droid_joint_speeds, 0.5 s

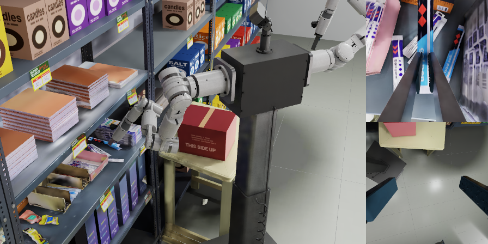R joints 46 22 11 -107 116 121 9, 260 -497 544, 28 2 -96, 61 -78 16, 94. L joints 58 87 -65 -68 19 84 -76, 521 530 76, 39 45 -80, 80 -60 5, 8. Torso joints 425. Base. Head 54 46. Camera -1432 1028 1348, 78 -36 -50, -42 -91 0

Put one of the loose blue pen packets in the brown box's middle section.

[0.00, 0.00, 0.00, 0.00, 0.00, 0.00, 0.00, 0.00, 0.24, -0.17, 0.01, -0.50, -0.09, -0.02, 0.29, 1.00, 0.000, 0.000, 0.000, 0.000, 0.00, 0.00]
